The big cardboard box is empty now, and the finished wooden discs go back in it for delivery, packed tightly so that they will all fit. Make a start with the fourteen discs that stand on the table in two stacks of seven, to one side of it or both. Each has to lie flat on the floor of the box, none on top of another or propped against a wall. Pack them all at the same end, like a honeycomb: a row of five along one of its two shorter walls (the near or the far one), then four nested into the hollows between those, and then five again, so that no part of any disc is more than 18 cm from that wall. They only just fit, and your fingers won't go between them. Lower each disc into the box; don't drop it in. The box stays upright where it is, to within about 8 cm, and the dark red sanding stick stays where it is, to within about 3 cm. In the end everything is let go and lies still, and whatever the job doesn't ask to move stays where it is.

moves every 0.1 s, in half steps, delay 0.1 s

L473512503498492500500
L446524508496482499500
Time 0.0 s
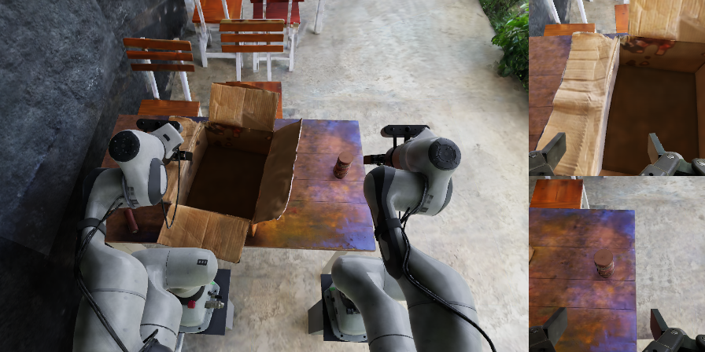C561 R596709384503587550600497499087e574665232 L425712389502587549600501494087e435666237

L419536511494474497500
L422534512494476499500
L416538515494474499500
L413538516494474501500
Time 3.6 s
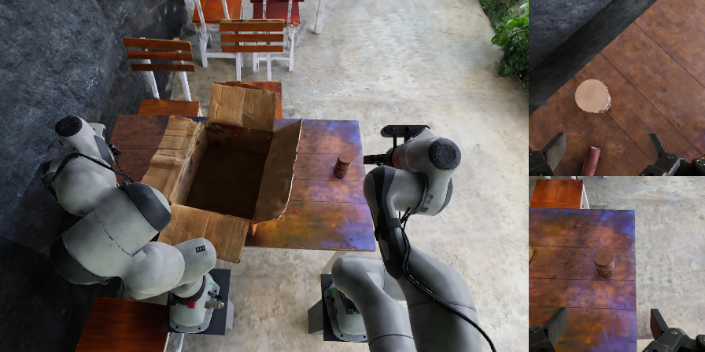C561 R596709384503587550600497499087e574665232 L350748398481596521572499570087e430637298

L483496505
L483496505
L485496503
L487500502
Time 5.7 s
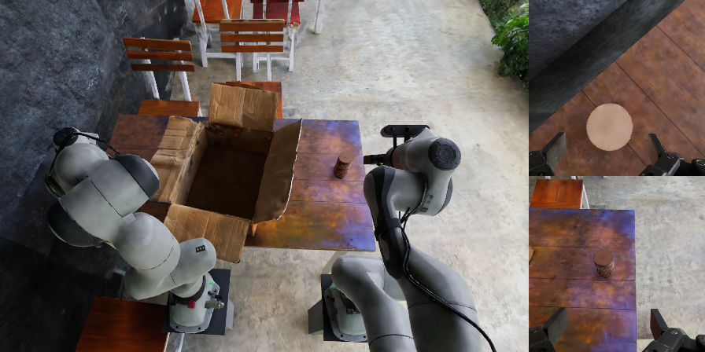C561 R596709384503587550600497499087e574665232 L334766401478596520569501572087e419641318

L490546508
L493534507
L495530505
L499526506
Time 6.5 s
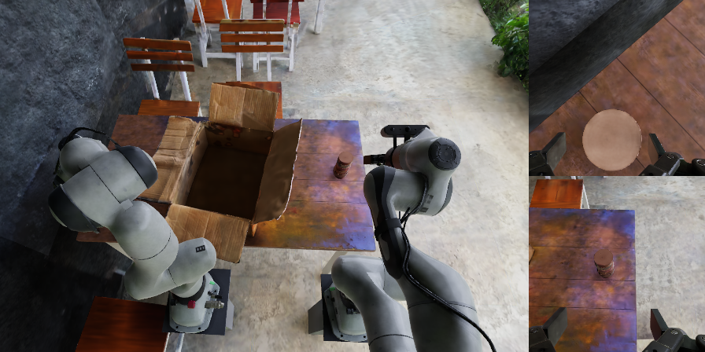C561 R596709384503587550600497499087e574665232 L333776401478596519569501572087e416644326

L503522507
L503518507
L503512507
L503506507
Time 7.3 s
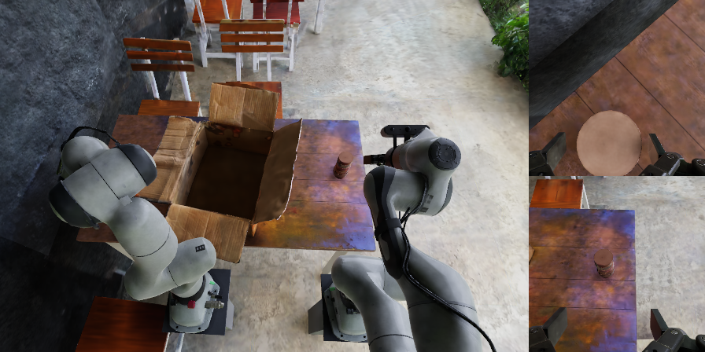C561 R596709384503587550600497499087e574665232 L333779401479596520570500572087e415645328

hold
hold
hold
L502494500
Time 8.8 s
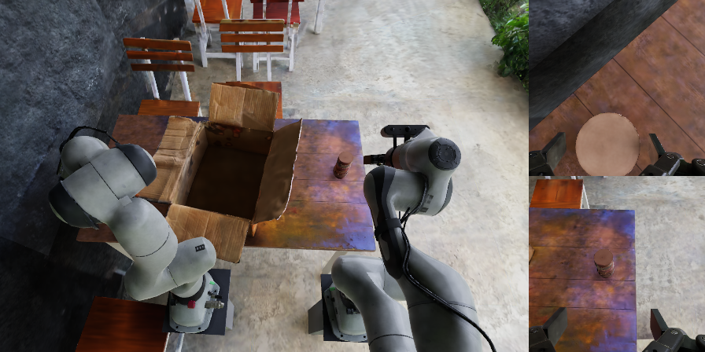C561 R596709384503587550600497499087e574665232 L332778402479596521570499571087e415644328

L507496497
L505498495
L503500494
L501502494
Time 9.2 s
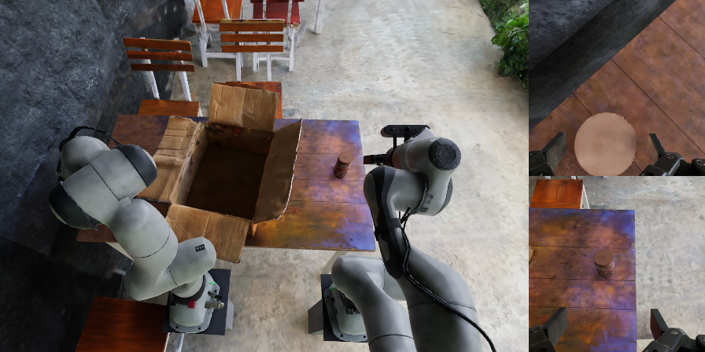C561 R596709384503587550600497499087e574665232 L333777402480596521571499571087e415644327

L501502494
L503502496
L503502496
hold
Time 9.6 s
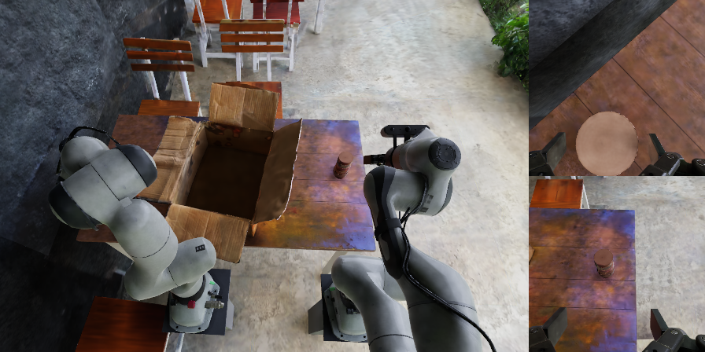C561 R596709384503587550600497499087e574665232 L333777402480596521570500571087e415644327

hold
hold
hold
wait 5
L498500502500500502460
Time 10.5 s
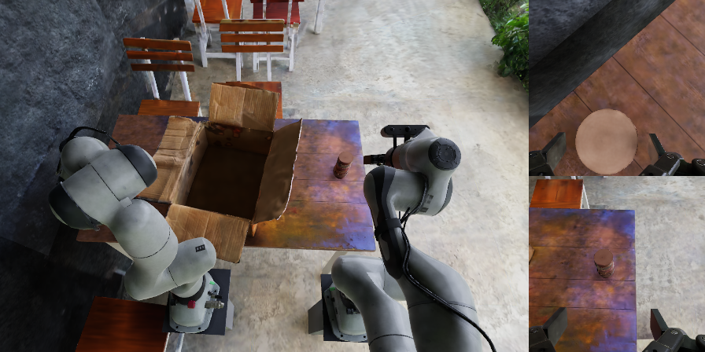C561 R596709384503587550600497499087e574665232 L333777402480596521570499571087e415644327

L498500502500500502460
L498500502500500502460
L500500502500500500469
L500500502500500500476
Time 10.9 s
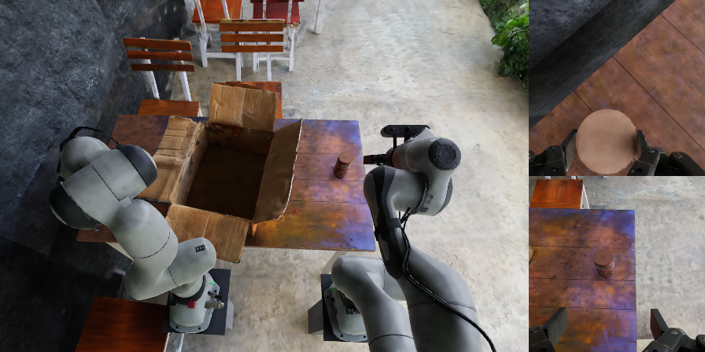C561 R596709384503587550600497499087e574665232 L333777402480596520570500571063e415644327

L498500502500500500476
L498500502500500500477
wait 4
L520460504
L539418507
L575392512502502500490
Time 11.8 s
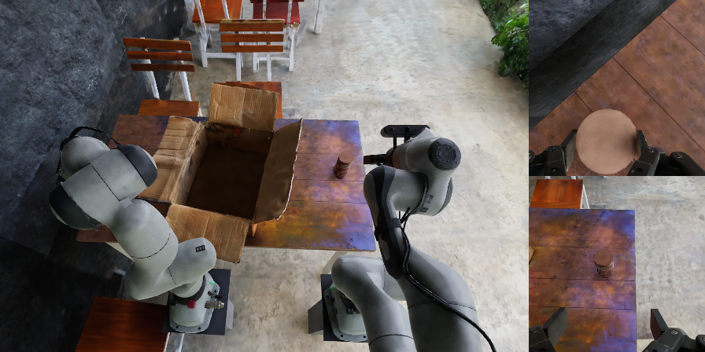C561 R596709384503587550600497499087e574665232 L334774403478596520570501571063e417643323

L606382510502504498490
L615402504503504496490
L613424497501504496490
L605444495501506496490
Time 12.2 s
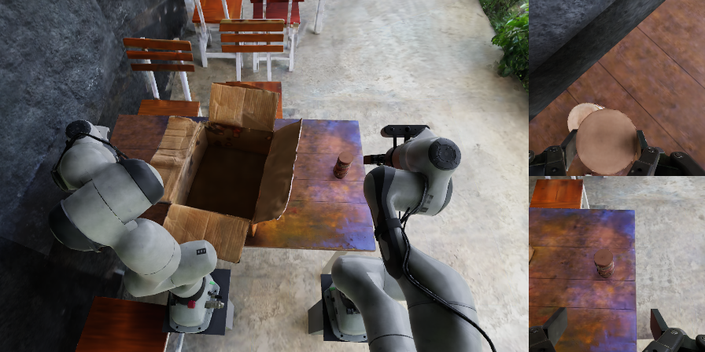C561 R596709384503587550600497499087e574665232 L346760406478595521571501570063e423639313

L576466496
L573470500
L577472500496504499490
L589466505
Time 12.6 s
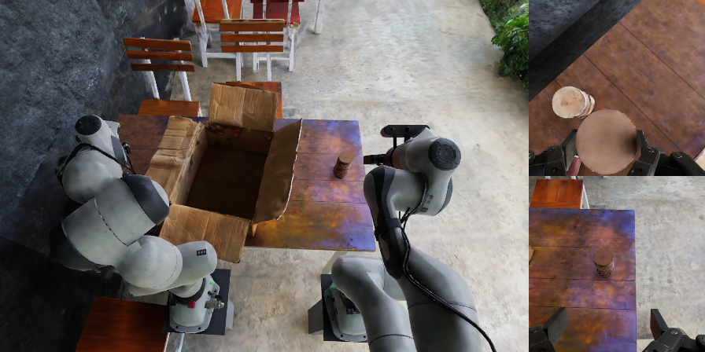C561 R596709384503587550600497499087e574665232 L358754407479595523573499569063e428637303

L573470504
L575470502498504500490
L579472501
L589472501500504502490
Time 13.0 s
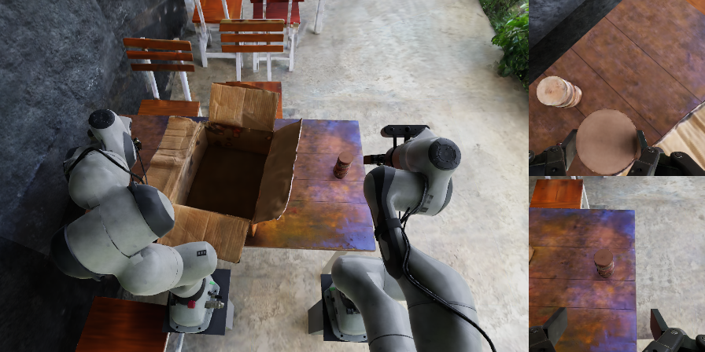C561 R596709384503587550600497499087e574665232 L369750409480595523574499568063e431637298

L573476500
L575478500
L578478498498504502490
L589478503
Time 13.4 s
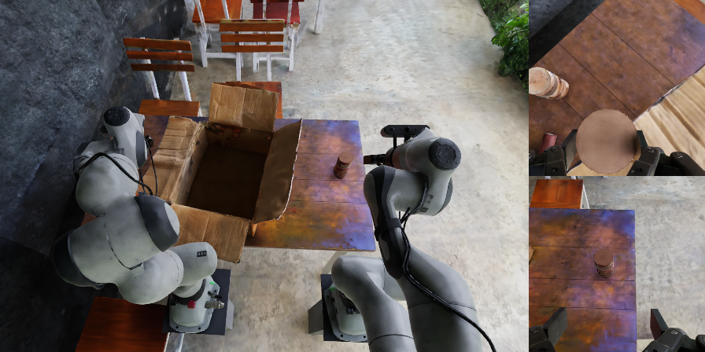C561 R596709384503587550600497499087e574665232 L381747410480595524575499566063e433637294

L571482501
L575484502498504502490
L577488500
L589490503498504502490
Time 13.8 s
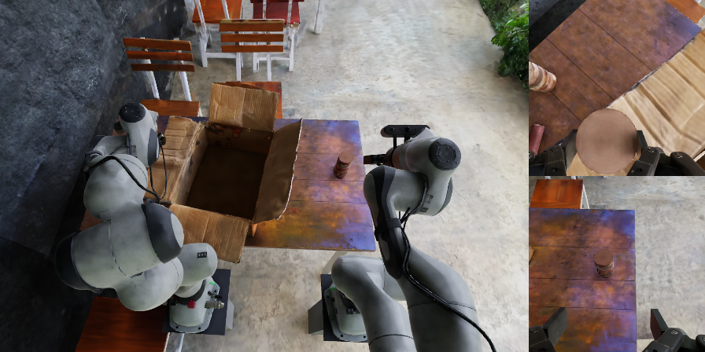C561 R596709384503587550600497499087e574665232 L392745412481595524576499565063e435637291

L571490501
L575492502498504502490
L577496504
L588498507498504500490
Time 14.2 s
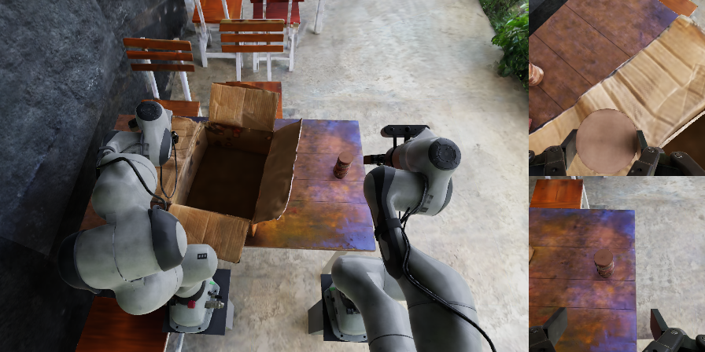C561 R596709384503587550600497499087e574665232 L405745414481595525577499563063e437637290

L573498504
L574504506
L578510509496502499490
L589516513496504499490
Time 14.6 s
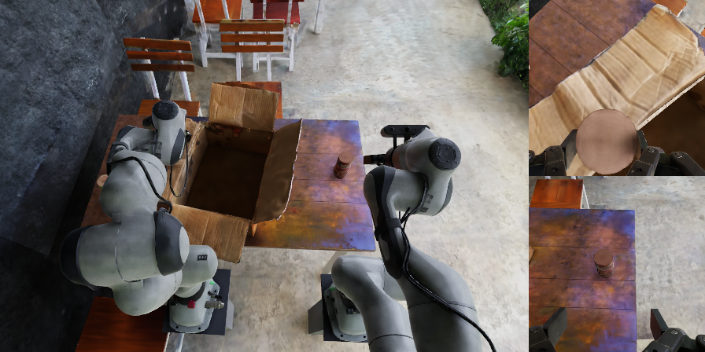C561 R596709384503587550600497499087e574665232 L416745416481595526579499562063e438637290

L573514512494504499490
L572526518494504497490
L572536526494502497490
L583546534494502497490
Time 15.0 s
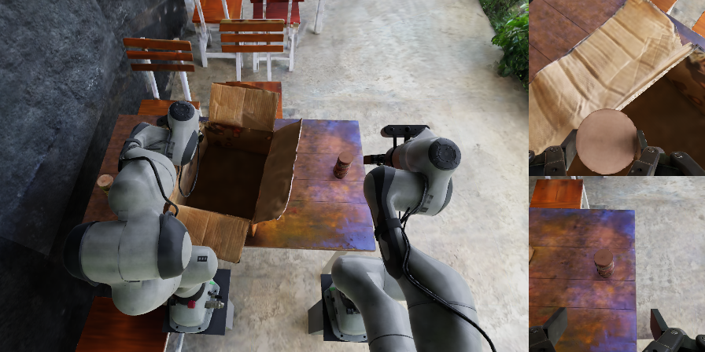C561 R596709384503587550600497499087e574665232 L426747417481595526580500560063e439637291

L569540535494502497490
L566548547496504497490
L561556556
L565566563496504497490
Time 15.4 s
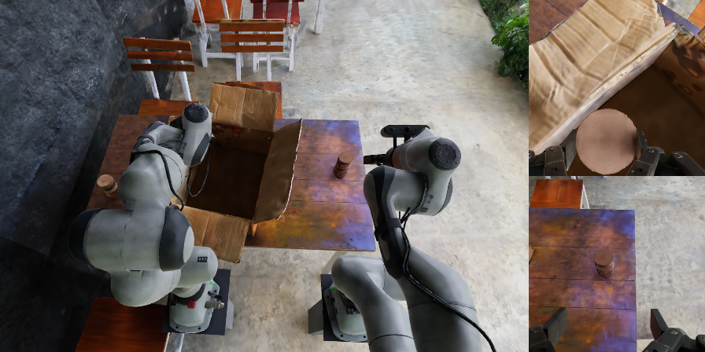C561 R596709384503587550600497499087e574665232 L435752418482595526581500559063e440637296

L553556555496504499490
L548566558496504497490
L544572559496504497490
L543582563
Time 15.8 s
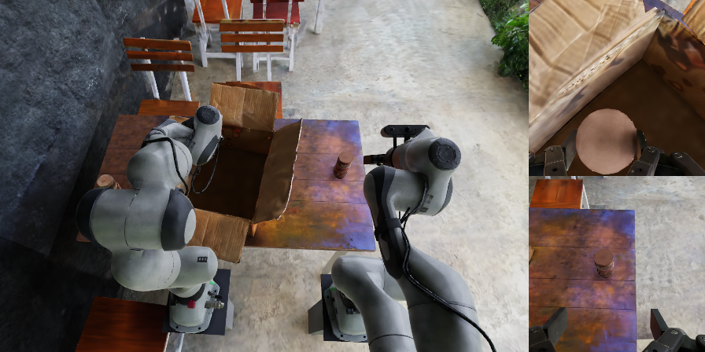C561 R596709384503587550600497499087e574665232 L442760423482595525582500558063e439637306

L537568554
L532576555496504497490
L528582556
L526592558
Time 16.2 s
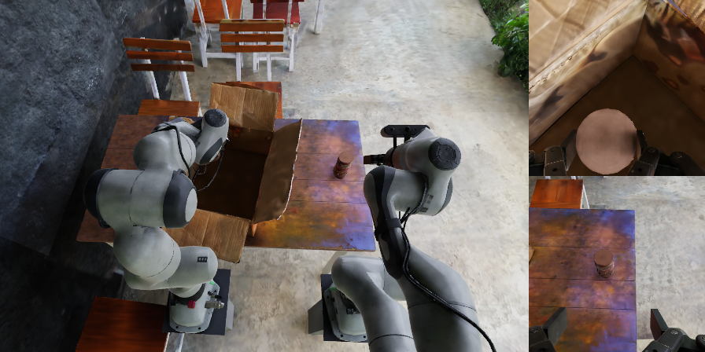C561 R596709384503587550600497499087e574665232 L446770428482595525583501556063e438639320

L523578551
L517584548
L513590549
L511594549
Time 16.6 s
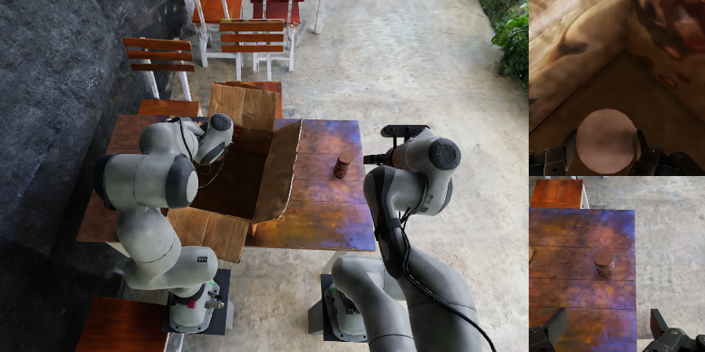C561 R596709384503587550600497499087e574665232 L448781432483595525583501556063e437643331

L512582543
L513578537
L512568533
L509562530
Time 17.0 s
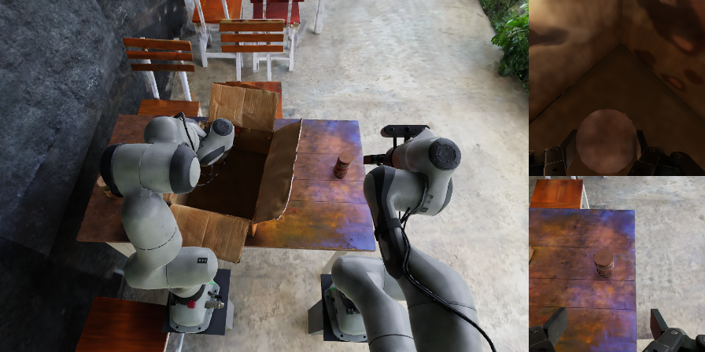C561 R596709384503587550600497499087e574665232 L448791435483595524583500556063e436647340

L509554528
L507548526
L508542524
L508538524
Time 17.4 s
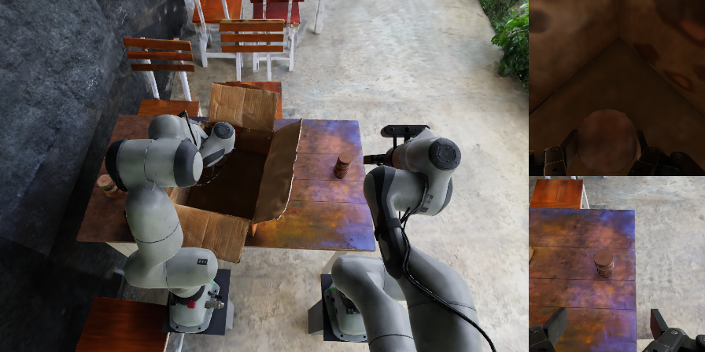C561 R596709384503587550600497499087e574665232 L449797436483596524583500556063e437651345

L508536522
L508536522
L506536522
L506532522
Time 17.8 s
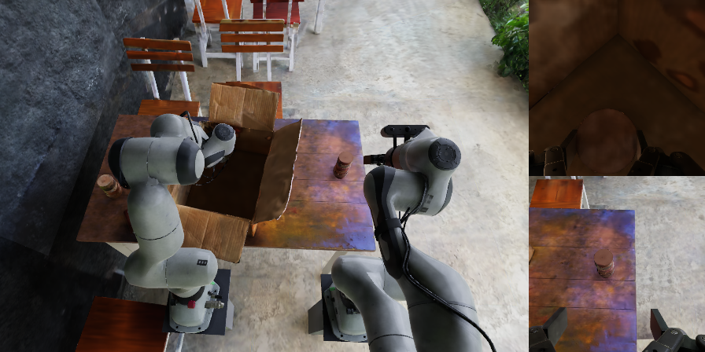C561 R596709384503587550600497499087e574665232 L449800436483596524583500556063e437652347

L506526520
L506522520
L506518520
L506516520
